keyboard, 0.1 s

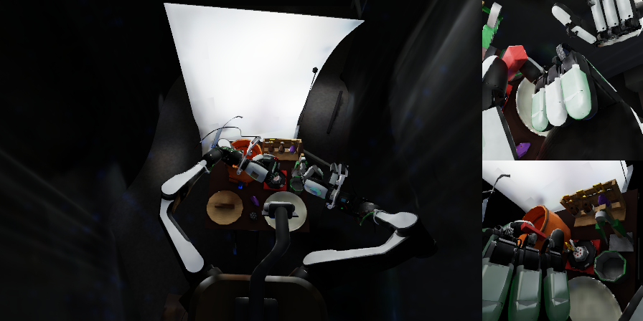R 289 1006 568, 18 63 76, 98 -15 -11, 94, tips 40 132 71, 42 10 78, 22 76 6, 35 73 -11, 48 73 -25. L 126 1049 612, 61 64 47, 58 4 -81, 14, tips 32 -90 71, 31 -49 73, 20 -73 13, 36 -71 1, 49 -73 -16. Camera 1256, -2 86 51, 100 2 0

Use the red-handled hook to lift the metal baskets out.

L> a3 r10 s3 x14
